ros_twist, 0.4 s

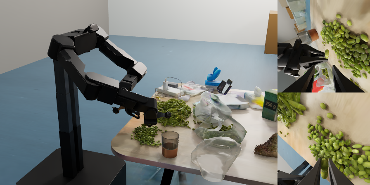R 510 -187 68, -19 50 -84, 28 -79 -54, 14. L 433 -165 100, 72 -52 -46, -18 50 -84, 32. Camera 975 -1676 818, -31 89 -34, 94 33 0

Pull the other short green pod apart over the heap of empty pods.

right_twist: {linear: {x: 0.001, y: -0.001, z: 0.000}, angular: {x: 0.00, y: 0.00, z: 0.00}}
right_gripper: {position: 0.012}
left_twist: {linear: {x: 0.022, y: -0.017, z: -0.014}, angular: {x: 0.00, y: 0.00, z: 0.00}}
left_gripper: {position: 0.034}
